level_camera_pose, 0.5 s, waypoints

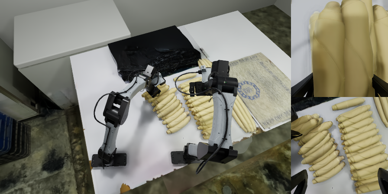R 279 674 419, -4 88 47, 100 0 7, 98. L 67 901 547, 41 89 20, 54 -6 -84, 65. Camera 985, 0 87 49, 100 0 0
R570668355496588547600500507098 L517725387541589520554494416065

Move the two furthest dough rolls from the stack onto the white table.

R570669355 L517717391544586527554499416063
